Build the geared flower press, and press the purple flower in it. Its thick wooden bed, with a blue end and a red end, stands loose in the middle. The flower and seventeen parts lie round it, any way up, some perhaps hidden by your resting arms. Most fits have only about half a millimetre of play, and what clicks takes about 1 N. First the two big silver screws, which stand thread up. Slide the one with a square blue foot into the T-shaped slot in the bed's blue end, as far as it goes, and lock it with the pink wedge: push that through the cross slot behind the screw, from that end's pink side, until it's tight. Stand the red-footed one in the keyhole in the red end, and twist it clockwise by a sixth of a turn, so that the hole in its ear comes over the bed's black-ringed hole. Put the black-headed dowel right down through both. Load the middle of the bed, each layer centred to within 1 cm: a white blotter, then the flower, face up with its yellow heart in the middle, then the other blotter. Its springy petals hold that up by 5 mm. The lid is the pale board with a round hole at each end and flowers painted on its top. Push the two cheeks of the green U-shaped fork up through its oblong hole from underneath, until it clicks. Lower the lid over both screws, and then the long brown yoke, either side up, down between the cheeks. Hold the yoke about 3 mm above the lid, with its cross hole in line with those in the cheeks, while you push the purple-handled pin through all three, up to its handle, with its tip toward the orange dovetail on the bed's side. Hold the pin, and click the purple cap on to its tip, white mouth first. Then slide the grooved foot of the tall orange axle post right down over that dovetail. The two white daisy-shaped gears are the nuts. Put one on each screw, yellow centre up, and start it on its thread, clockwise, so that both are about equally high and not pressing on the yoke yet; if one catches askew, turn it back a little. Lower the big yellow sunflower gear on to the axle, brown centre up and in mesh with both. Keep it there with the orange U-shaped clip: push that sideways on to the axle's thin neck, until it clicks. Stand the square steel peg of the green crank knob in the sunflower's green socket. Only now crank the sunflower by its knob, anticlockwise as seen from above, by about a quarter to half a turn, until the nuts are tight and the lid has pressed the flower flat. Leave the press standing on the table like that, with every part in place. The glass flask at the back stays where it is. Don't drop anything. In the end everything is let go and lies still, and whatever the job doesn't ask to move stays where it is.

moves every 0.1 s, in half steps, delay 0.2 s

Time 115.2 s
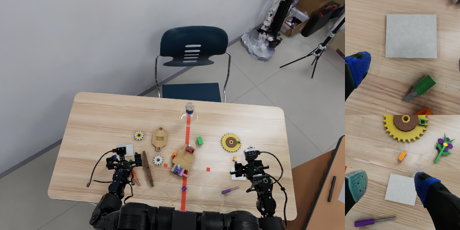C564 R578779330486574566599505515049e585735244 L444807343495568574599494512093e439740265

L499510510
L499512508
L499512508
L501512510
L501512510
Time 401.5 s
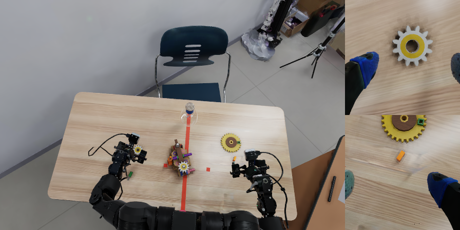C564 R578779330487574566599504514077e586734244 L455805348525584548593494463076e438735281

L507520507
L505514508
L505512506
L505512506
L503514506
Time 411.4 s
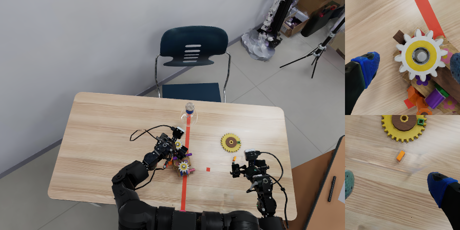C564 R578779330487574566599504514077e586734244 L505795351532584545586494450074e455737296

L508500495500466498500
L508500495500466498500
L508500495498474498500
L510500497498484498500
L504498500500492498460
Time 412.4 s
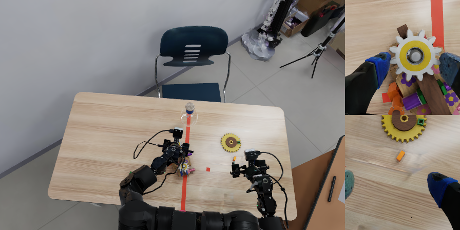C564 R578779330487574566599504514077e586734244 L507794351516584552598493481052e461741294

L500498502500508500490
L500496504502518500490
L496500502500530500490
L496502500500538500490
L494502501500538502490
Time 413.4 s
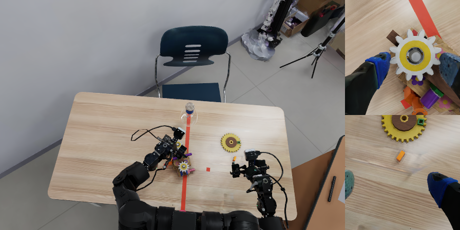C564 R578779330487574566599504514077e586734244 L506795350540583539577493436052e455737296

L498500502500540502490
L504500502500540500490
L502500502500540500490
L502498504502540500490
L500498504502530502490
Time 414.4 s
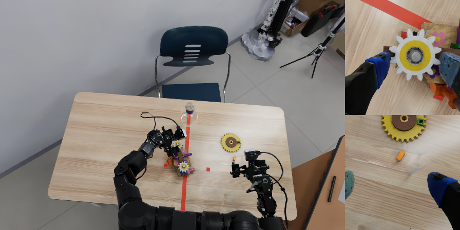C564 R578779330487574566599504514077e586734244 L503795351554583513533493406052e456730303

L502500500500502500524
L502500500500502500524
L502500500500500500520
hold
hold
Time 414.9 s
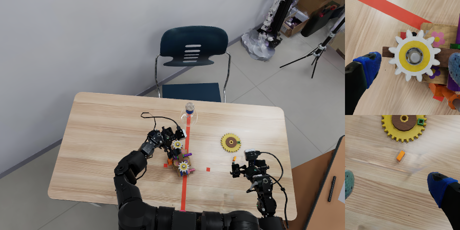C564 R578779330487574566599504514077e586734244 L503795351554583512533493406074e456730303

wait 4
L498500500500492500500
L496502500500484502500
L498500498498476500500
L494502497498468500500
L496500496500464500500
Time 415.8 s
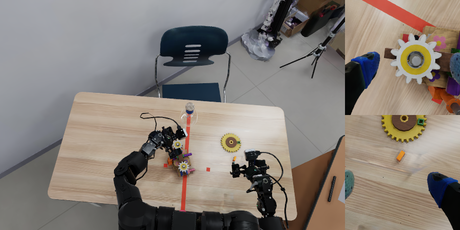C564 R578779330487574566599504514077e586734244 L504795352552584518542494410074e456731302

L499502492498464498500
L501504492498466498500
L503504492498466498500
L503502494498466498500
L503502494498466498500
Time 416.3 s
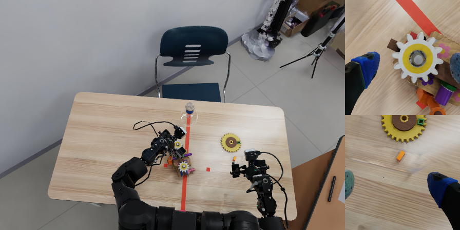C564 R578779330487574566599504514077e586734244 L505794351543583535570494429074e454735298

L505502493498466498500
L505502493500466498500
L505500493500468498500
L505500493498468498500
L506502495498466500500
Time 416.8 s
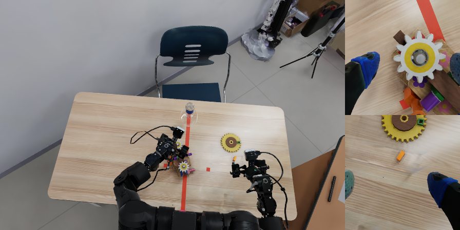C564 R578779330487574566599504514077e586734244 L506794351530583547589493455074e456738295

L506502495500466500500
L508502495500474498500
L504502496498482498500
L502502498498490500460
L500500500500498500460
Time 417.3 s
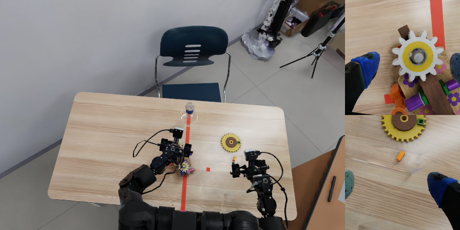C564 R578779330487574566599504514077e586734244 L507794351517583552598493480074e460741294

L500502500500500500460
L498502500500498500460
L498502498500498500460
L498502498500500500460
L498500500500508500490
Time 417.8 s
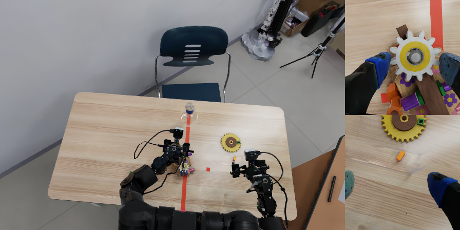C564 R578779330487574566599504514077e586734244 L508794351516584553598493481052e461741294

L498498502500518500490
L498500502500530500490
L496500502500536500490e480494500
L496502500500540502490e480492502
L494502501500538500490
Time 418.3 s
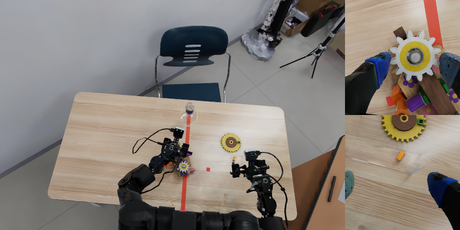C564 R578779330487574566599504514077e586734244 L507794351526583548592493462052e458740294

L494500503500538500490
L494500503500540502490
L494500503500540502490
L494500505502540500490
L498500504502540500490
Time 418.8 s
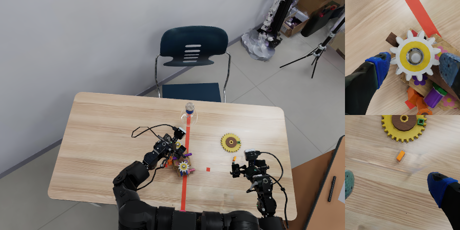C564 R578779330487574566599504514077e586734244 L505795350542584535572493431052e455736297

L502498504502540500490
L502498504500540502490
L502498504500540502490
L502498504502530502490
L502498504502522500490
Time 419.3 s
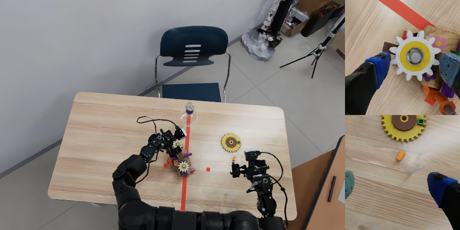C564 R578779330487574566599504514077e586734244 L504795351553583517541493409052e455733301

L502498502500512500490
hold
hold
hold
L502502500500500500524
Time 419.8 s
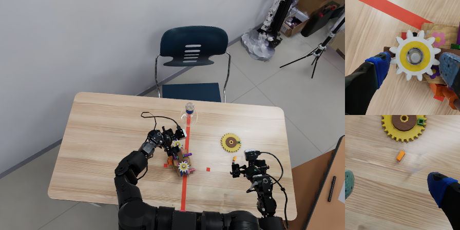C564 R578779330487574566599504514077e586734244 L503795352554583512533493406052e457731303

L502500500500500500524
L502500500500500500520
hold
hold
hold
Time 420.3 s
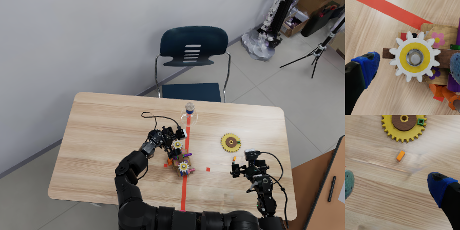C564 R578779330487574566599504514077e586734244 L503795351554584512532493406074e457731303

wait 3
L496500500500492500500
L494502501500484500500
L496502496500476498500
L494502497498468500500
L497502494498466500500
L499502494498466498500
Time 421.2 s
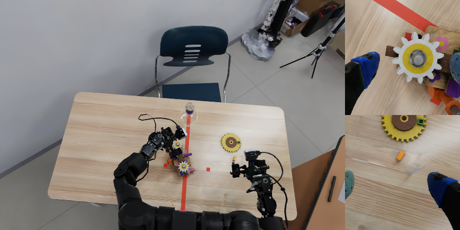C564 R578779330487574566599504514077e586734244 L504795352550584522548494413074e456733301

L501502492498466498500
L503502494498466498500
L503500494498466498500
L502500496500466498500
L507500493500468498500
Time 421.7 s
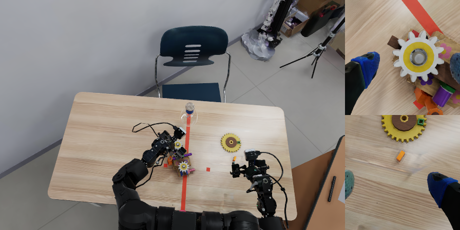C564 R578779330487574566599504514077e586734244 L504795351540584537575494434074e455736297

L505502493498466498500e507508493
L506500495500466498500e510508495
L504500496500468498500
L508500495500468498500
L506500495500466498500
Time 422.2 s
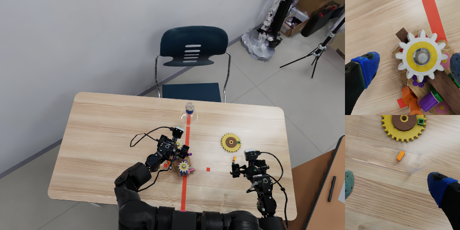C564 R578779330487574566599504514077e586734244 L506795351526584548592493461074e457739295

L508500497500476498500
L506502495498484498500
L502502498498490498460
L500502500498496500460e509508491
L498502500500498500460e507506493
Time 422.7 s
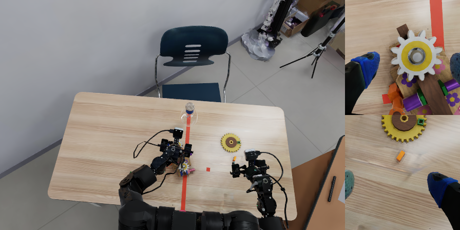C564 R578779330487574566599504514077e586734244 L508795351517584552598492480061e461741294

L500502500500500500460
L498502498500500500460
L498500500500500500460
L500498502500508500490
L498498504502516500490
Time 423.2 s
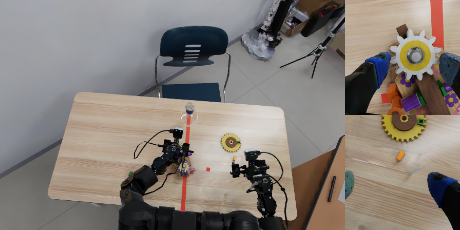C564 R578779330487574566599504514077e586734244 L508795351517584552598493481052e461741293

L498498502502526500490
L496500500500534500490
L496500500500536500490
L496500502500536502490
L494502503500536502490
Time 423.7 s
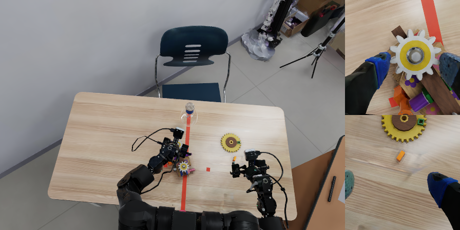C564 R578779330487574566599504514077e586734244 L507795350529583547590492458052e458740294

L494502503500536502490
L496500502500536500490
L496500502500536502490
L496500504502526502490
L494500505502518502490
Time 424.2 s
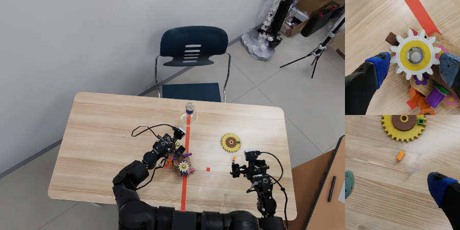C564 R578779330487574566599504514077e586734244 L505795350543584534571492430052e455737297

L498500502500510500490
hold
hold
hold
hold
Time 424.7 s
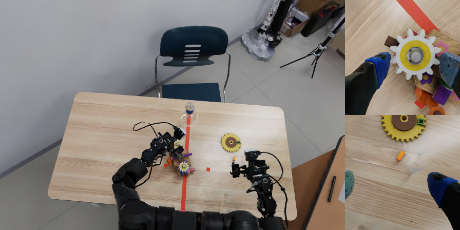C564 R578779330487574566599504514077e585734244 L505795351546583531565492424052e454735298

R495518516496510500517 L498502500500502502526
R491536535492520501517 L498500500500500502526
R482566566486534503509 L498500500500500500522
R482584588482546504500
R478588588482542504500 L498480496
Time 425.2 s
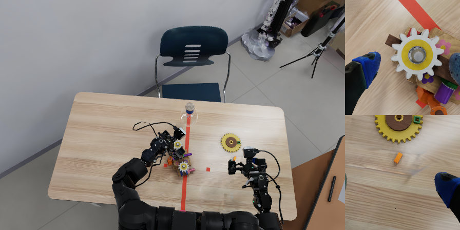C564 R578787336498577563600504499093e580738253 L504796351545584530565493424076e454735298

R483586580484536501500 L495464492500498498500
R491566555490524501500 L475456490502492496500
R493546533494512501500 L455458490504488498500
R501522514 L426468484506482497500
R500508502 L412472480508478495500
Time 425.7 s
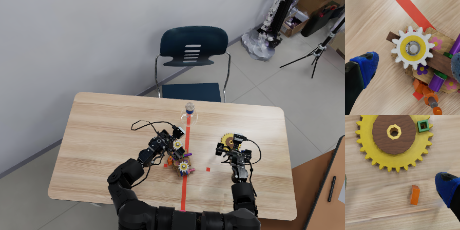C564 R574805353512584553596505472093e567743275 L501788349545583533567493426077e447733295

R496498504 L392480477508472497500
R496498504 L385484474506470497500
R497498506 L383486470506470497500
R496496504 L383486470508470499500
R496496504 L383488470506470499500
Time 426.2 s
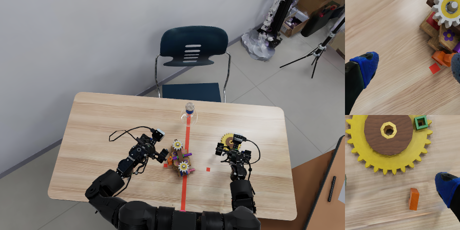C564 R575807353513585552595504471093e566743278 L479782344541577549582493443077e431727282

L385488468506470499500
L407490474504476500500
L432496476500484502500
L465498487500494502500
L487500493
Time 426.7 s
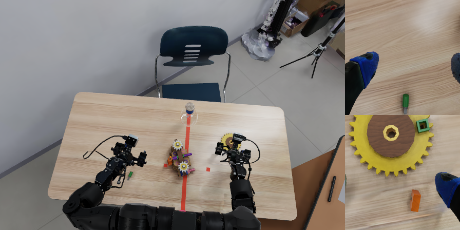C564 R574806353513584552596504471093e565743278 L457779340530573562593493463077e421716270

hold
hold
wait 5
R500508502
R500514504
R501520506500498502500
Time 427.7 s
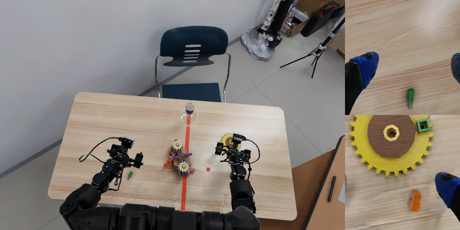C564 R574807354513584553596504471093e565743279 L455779339529573562593494464077e420714269

R501520508
R503518506
R498510504
R498510502
R500512504
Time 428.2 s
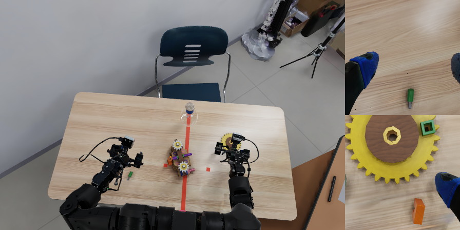C564 R574811355512584552596504472093e564741282 L455779339529573562593494464077e420714269

R500510502
R502510502
R502510504
R500508502
hold
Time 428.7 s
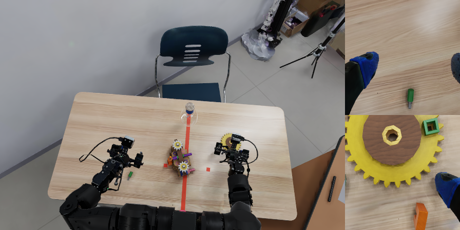C564 R574813356511584553596505472093e563740284 L455779339529573562593494464077e420714269

hold
hold
hold
R500500504
R503502506
R502502504
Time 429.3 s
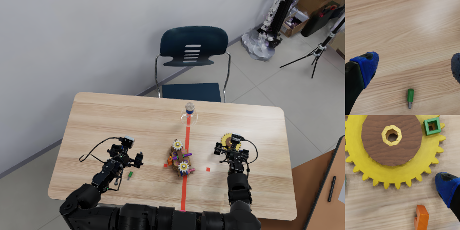C564 R574814356511584553596505472093e562740286 L455779339529573562593494464077e420714269

hold
hold
hold
R500502498498500500495
R500502498498500500495
R498500498500500500495
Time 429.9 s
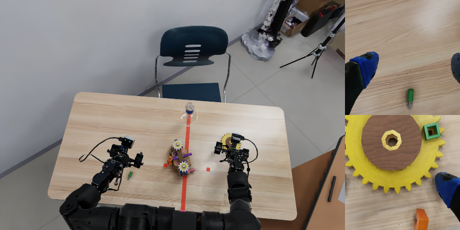C564 R575814357512584553596505472092e562739287 L455779339529573562593494464077e420714269

R498500500500500500495
R500498502500500500495
R500500500500500500495
R500500500500500500495
R500500500500500500495
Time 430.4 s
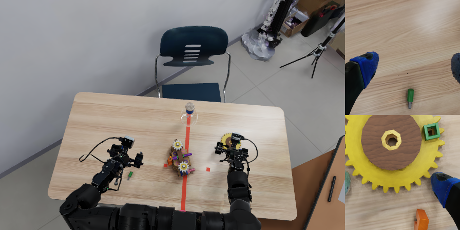C564 R574814357511584553596505472084e562739287 L455779339529573562593494464077e420714269

R500500500500500500495
R500500500500500500508
hold
hold
hold
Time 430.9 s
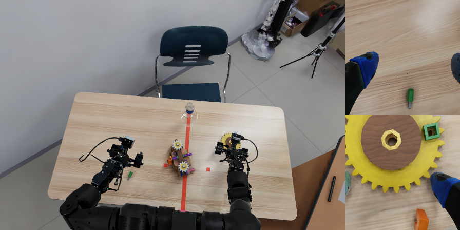C564 R574814357511584553596505472084e562739287 L455779339529573562593494464077e420714269

hold
R500500500500500500490
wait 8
R502492498500502500490
R505482493
R503470494
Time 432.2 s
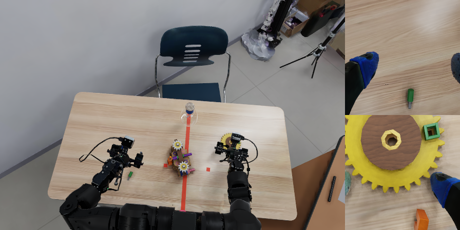C564 R574813357511585552596504472083e562739286 L455779339529573562593494464077e420714269

R507462493
R502472500
R502486504
R504496502
R506498499
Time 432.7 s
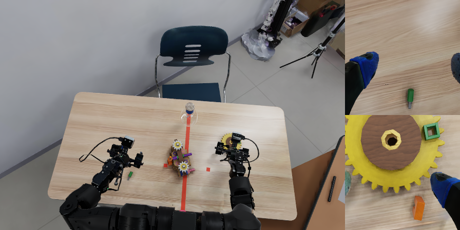C564 R574808355511585552596504473083e565742281 L455779339529573562593494464077e420714269

R504498500
R504498502
hold
hold
R481490492500492500490 L509496489509502493500
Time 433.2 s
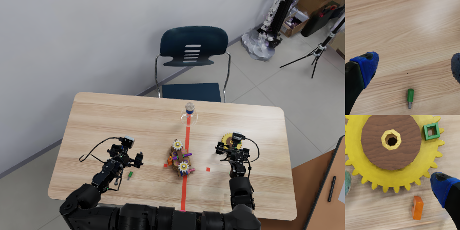C564 R574808355511585552596504472083e565742279 L455779339529573562593494464077e420713269

R461480485500484500490 L518490480521506488500
R424462477500466500490 L528492453533512483500
R399450469502454498490 L538490434542518476500
R387444470504448500490 L541498418542520474500
R385446468504448502490 L543498418544518472500
R387448466504450500490 L541498424544516472500
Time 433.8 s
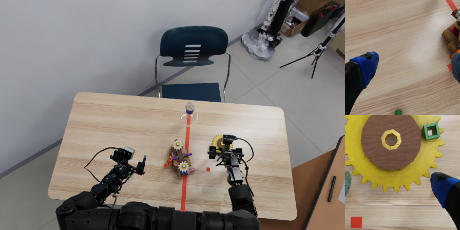C564 R556799348496585553600505500083e567745272 L464772332549537579586493450077e419711264

R383450466502450500490 L544494428546516470500
R381454466502448500490 L533496445534510477500
R383454468504448502490e472508504 L525498464525506484500
R379458467504448502490e465508509 L515498483513504491500
R377462467504450502490 L505506493
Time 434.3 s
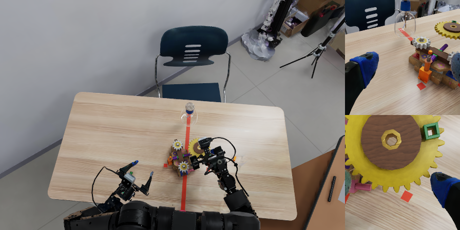C564 R529788338474585546590504543083e565746269 L473770319562496578578497437077e422718259

R395484469502454500490 L502504498
R414496480504462502490
R447508487502476500490
R469514493500486500490
R486508499
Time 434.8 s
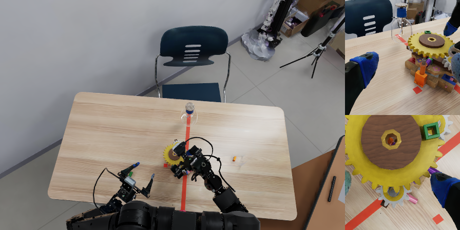C564 R506784331458583535570505572083e559747272 L474770318563494578578497437077e423721258

R492500503
R494498503
R494498503
R494496503
R494496503
R496498502
hold
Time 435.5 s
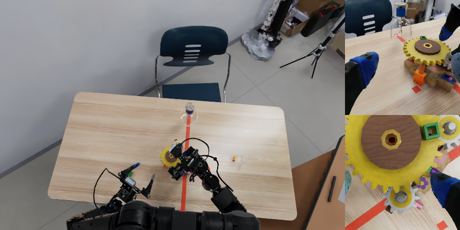C564 R505786331457584534568505573083e558747272 L474771318563494578578496437077e423721258

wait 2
R500506500
R498512498
R500514496
R500508496
R500504496
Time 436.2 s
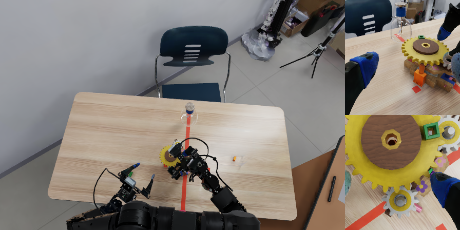C564 R504787331457583535568504573083e558747272 L474771318563494578578496437077e423721258

R500504496
R500502496
R500502498
R500506498
R500510498
R500510496
R502510496
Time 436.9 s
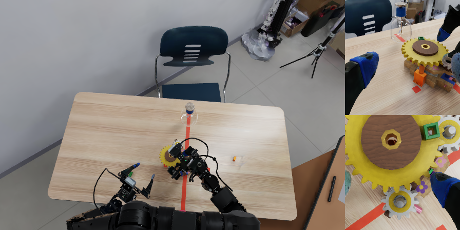C564 R504787331457583536568504573083e558747272 L474771318563494578578496437077e423721258

R500510498
R502512500
R500508498
R502504498e508496505
Re509496507
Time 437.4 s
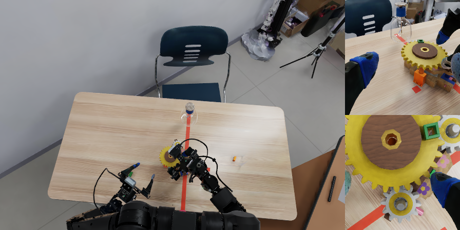C564 R504790331457583535568504573083e558747272 L474771318563494578578496437077e423721258

hold
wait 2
R500506498
R498512496
R498514496
R500516498
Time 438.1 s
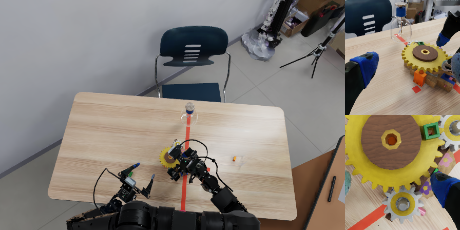C564 R504791331457583535568504573083e559747272 L474771318563494578578496437077e423721258

R500516498
R500516498
R500514500
R498514500e505496508
R498514500e505496508
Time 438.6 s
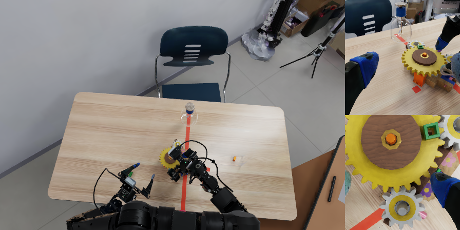C564 R504794331457583535568504573083e559747272 L474771318563494578578496437077e423721258

R498510496
R500504496
R500504496
R500502496
R500502496
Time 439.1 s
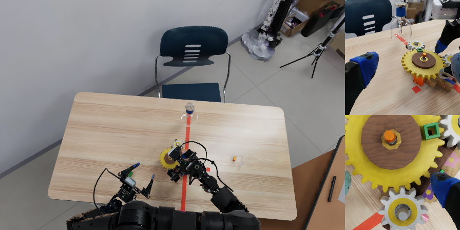C564 R504796331457583535568504573083e559747273 L474771318563494578578496437077e423721258

R500504496
R498502496
R500502496
hold
R500500498498498500514
R500500500498498500512
R500500502500500500508
hold
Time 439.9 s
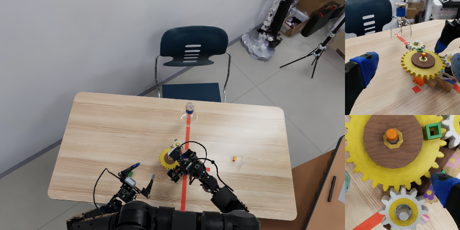C564 R504796330456583534567505574092e560746273 L474771318563494578578496437077e423721258

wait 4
R510482495500504500500
R519462490500506500500
R538450495502516500460
R558454499500528500460
R585466507500540500463
